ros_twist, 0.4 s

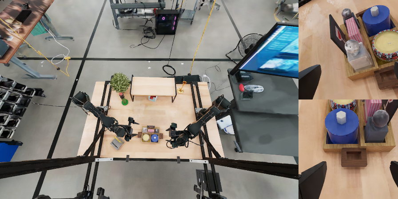R -184 -129 87, 4 70 -72, 100 -4 1, 69. L -143 113 114, 7 -82 -56, -91 17 -37, 78. Camera -302 11 1037, 42 1 -91, 1 -100 0

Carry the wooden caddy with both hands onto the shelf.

right_twist: {linear: {x: 0.000, y: 0.000, z: 0.000}, angular: {x: 0.00, y: 0.00, z: 0.00}}
right_gripper: {position: 0.069}
left_twist: {linear: {x: -0.044, y: 0.034, z: -0.094}, angular: {x: 0.25, y: 0.55, z: 0.24}}
left_gripper: {position: 0.080}
